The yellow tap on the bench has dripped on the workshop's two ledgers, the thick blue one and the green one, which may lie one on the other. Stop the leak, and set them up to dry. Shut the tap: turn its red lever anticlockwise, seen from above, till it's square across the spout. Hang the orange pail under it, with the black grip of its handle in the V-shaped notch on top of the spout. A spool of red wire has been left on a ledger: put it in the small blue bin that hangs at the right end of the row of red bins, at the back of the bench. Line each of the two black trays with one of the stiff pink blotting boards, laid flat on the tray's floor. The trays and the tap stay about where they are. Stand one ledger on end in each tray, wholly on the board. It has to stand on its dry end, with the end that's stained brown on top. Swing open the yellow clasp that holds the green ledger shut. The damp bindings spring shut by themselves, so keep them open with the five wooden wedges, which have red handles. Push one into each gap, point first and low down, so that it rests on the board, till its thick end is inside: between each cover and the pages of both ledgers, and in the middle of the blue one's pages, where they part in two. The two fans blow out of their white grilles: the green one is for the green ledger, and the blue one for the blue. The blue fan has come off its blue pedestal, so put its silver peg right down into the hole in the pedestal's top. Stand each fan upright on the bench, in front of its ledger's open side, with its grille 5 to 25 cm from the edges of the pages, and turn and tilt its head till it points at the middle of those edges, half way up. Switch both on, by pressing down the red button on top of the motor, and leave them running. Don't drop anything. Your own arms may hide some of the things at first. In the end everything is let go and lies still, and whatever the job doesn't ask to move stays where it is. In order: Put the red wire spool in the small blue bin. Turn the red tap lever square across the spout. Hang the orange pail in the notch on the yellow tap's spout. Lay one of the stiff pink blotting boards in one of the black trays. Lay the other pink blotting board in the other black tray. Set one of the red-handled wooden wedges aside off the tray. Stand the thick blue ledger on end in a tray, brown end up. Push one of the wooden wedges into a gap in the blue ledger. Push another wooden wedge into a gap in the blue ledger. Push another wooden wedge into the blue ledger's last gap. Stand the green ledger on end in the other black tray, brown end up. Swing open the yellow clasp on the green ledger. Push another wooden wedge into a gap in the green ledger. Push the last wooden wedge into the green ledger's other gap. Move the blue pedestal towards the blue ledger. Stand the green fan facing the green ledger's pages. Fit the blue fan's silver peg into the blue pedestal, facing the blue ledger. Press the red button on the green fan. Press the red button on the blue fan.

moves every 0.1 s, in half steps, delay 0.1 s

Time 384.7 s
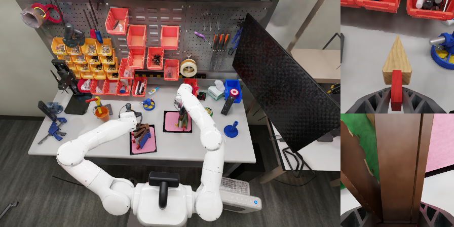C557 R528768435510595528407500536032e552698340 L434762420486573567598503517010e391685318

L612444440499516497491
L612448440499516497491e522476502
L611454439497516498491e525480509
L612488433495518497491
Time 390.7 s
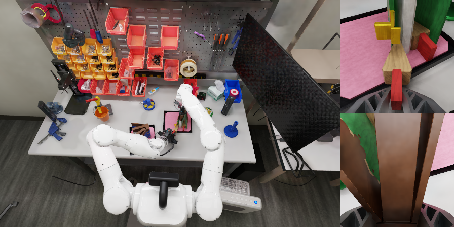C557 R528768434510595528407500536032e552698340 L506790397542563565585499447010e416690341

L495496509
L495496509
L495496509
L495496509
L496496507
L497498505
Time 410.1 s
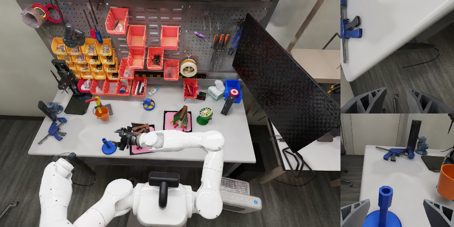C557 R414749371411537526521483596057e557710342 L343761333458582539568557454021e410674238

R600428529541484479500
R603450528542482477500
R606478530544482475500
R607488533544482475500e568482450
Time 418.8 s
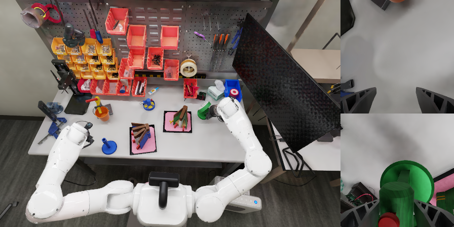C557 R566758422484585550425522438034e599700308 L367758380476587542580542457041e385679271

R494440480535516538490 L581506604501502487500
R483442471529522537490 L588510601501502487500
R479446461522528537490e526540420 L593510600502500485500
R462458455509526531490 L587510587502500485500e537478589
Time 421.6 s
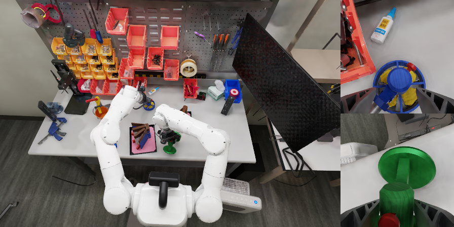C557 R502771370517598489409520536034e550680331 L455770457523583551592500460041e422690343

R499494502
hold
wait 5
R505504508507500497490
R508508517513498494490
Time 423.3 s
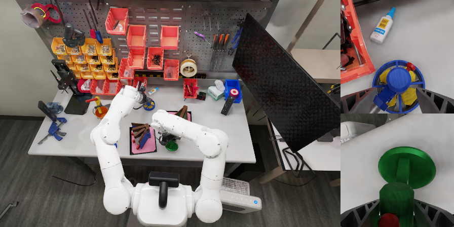C557 R504775375523597503409520537034e545674327 L455770457523583551592500460041e423690344

R500508493492502502490
R501508491492502502490
R498512487491502504490
R498514487488502504490
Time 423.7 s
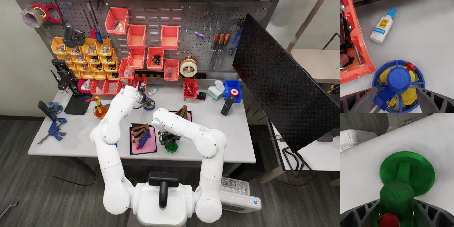C557 R503776373521598497409521536034e542674327 L455770457523583551592500460041e423690344

R500514488488500504490e487500499
R500514488491500504490e483496497
R501512491492502502490
R500512493491502504490
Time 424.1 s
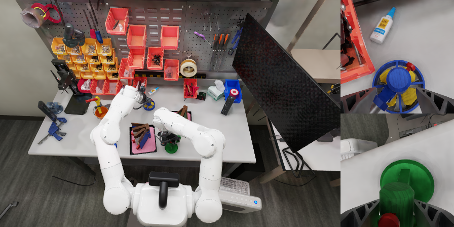C557 R502778371518598490408520535034e541674327 L455770457523583551592500460041e423690344

R500512493493502503490
R502508497e491498499
R503506499e490496496
R504504500
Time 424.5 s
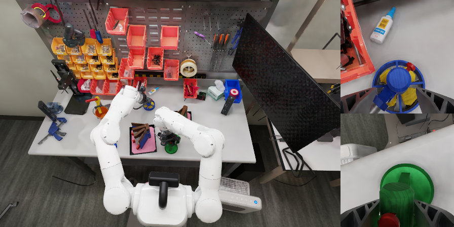C557 R502779370516598487408520534034e541675328 L455770457523583551592500460041e423690344

R504504500
R503504499
R503504499
R503502499
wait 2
L504512509
L508526517
L511538521500502500500
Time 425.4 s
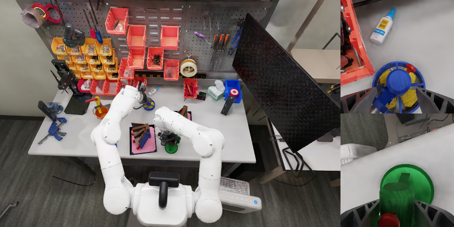C557 R502779370516598487408520535034e540674327 L455772458523583551591500460041e424692344

L510540522
L506532520
L504524517
L501510510502500501460
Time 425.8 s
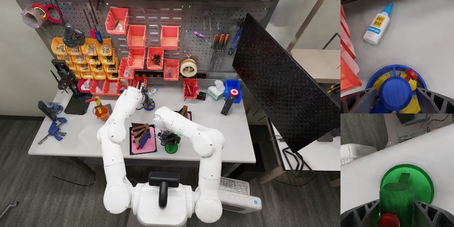C557 R502779370516598487408520535034e540674327 L458778461523583551591500459041e427697348

L500504504502500501460
L499500502500500500467
L499500502500502500467
L499500502500500500467
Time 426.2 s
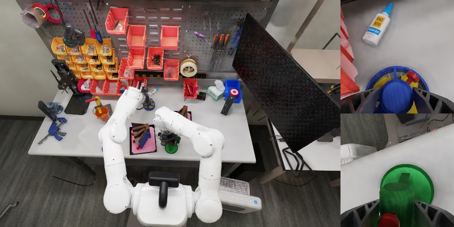C557 R502779370516598487408520535034e540674327 L458779462523583551591500458034e428699348

hold
hold
hold
hold
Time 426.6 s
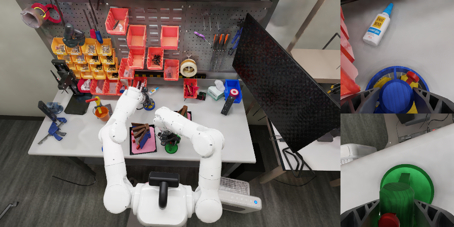C557 R502779370516598487408520535034e540674327 L458779462523583551591500459034e428698348

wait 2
R503502499498500499522 L498486485
R503502499498500499522 L498474468
R501502498500500500519 L498462450
R496500500e483490489 L499456441
R493478503e479484485 L486442428508498491490
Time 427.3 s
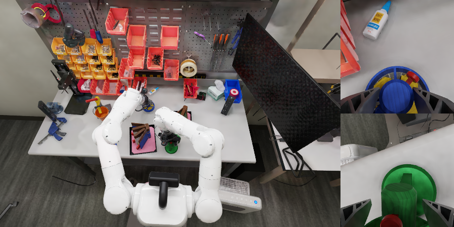C557 R502780370517598486408520535054e540674327 L457775455523583551591500459034e421691343

R495456509 L470432423516496482490
R488436512 L448422416522492471490
R485428509 L445416414527490467490
R487436506 L439416413529490464490
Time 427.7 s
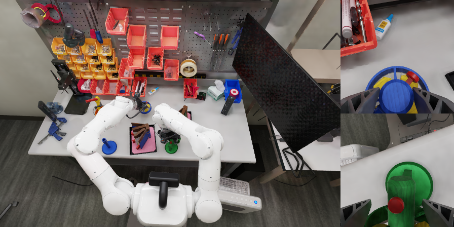C557 R502770371517597486409521535054e537671324 L449761441531572562593492463034e400684324

R491450504e481480477 L444422411530490462490
R493472500e476482478 L452440426525490466490
R500488504 L468452438522494471490e414686395
L487458452519498477490e452760433
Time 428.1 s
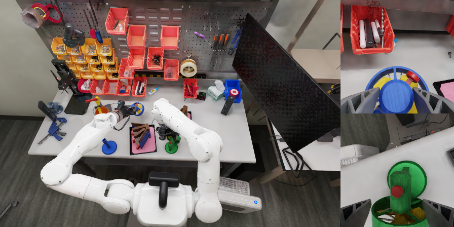C557 R500762371517598487408521535054e535668321 L436749425539551577592479467034e377701298

L493464470515498479490
Re476492485 L473452467521494478490
Re471490482 L449452450527488472490
R503498502 L443458429529488464490e564642396
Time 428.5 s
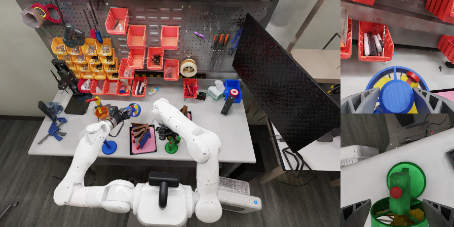C557 R500762371516598486408520534054e533668320 L432744419542539582590472467034e373741289

L433464421530488462490e575606379
L427476417529486464490
L422488414530484462490
Re479496489 L424492411533486462490
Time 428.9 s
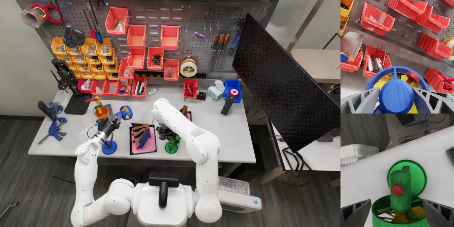C557 R500762372517598487408520535054e532667319 L418736401541505591582454466034e392768264

Re479496489 L423506412531486461490
L422516414531484461490
L424526418529484461490
L428532423527488465490
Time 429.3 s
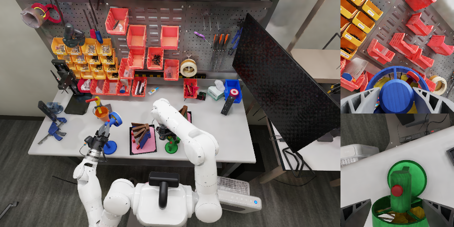C557 R500762371517598487408520535054e530666318 L403736384529472592571442460034e413776247

L444528442520490472490
L459522460513492480490
L482508480508496491490
Re488500497 L493504493
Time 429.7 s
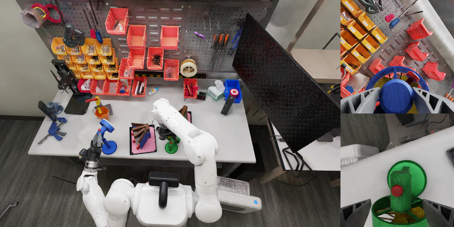C557 R500762371517598487408520535054e530666317 L394740373518457589564437456034e425778243

Re488500497
hold
hold
hold
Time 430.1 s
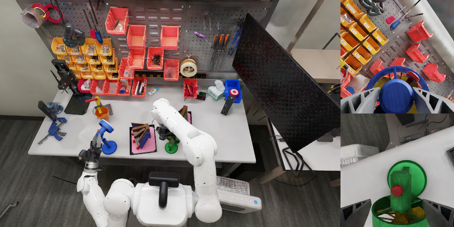C557 R500762371517598487408520535054e528666317 L393741373517456588563436456034e426778242

L501504498501500498490
L503510499502500497490
L502512501
L502514501504500498490
L500514500
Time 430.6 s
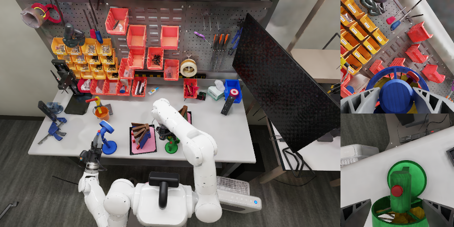C557 R500762371517598487408520535054e528666317 L393743372516455588562436456034e427779242

L499514502
L499512502
L500512500
L498512499
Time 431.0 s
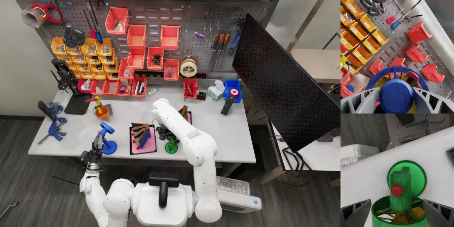C557 R500762371517598487408520535054e528666317 L393745372516454587562436455034e427779243

L500514500
L501520503
L501518503
L500514500
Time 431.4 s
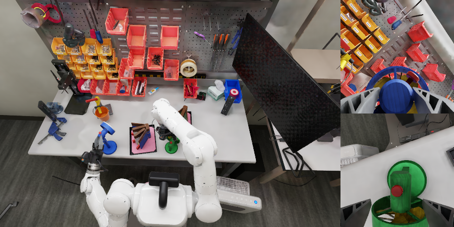C557 R500762371517598487408520535054e528666317 L393748372516454587562436455034e428779243

L500514500
L500514500
L502514501
L502514501
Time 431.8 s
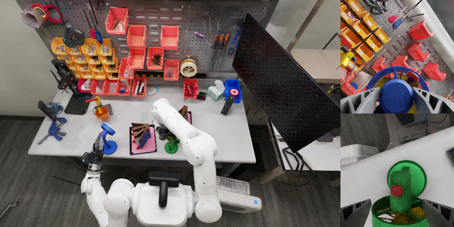C557 R500762371517598487408520535054e528666317 L393750372516454587562436455034e428780244

L500514500
L500512500
L500508500
L499506502
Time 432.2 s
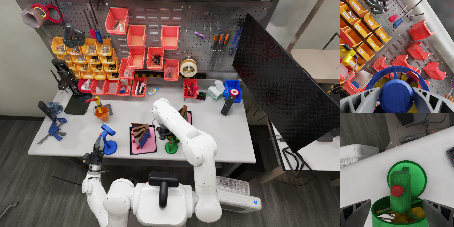C557 R500762371517598487408520535054e528666317 L393752372516453587562436454034e428780244

L499506502
L501506503
L501506503
L500506500
L500504500
hold
L502504501494508501490
L503502502490514505490
L501502503486518510490
L499502502484520514490
